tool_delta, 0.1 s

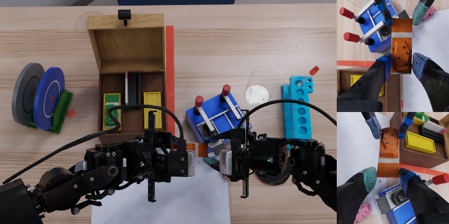R 75 785 225, -84 50 23, -1 -44 90, 28. L 24 776 221, 63 70 33, -1 43 -90, 24. Camera 901, 0 93 36, 100 0 0

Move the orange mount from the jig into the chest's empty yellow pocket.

R500500500500500500523 L500500500500500500476
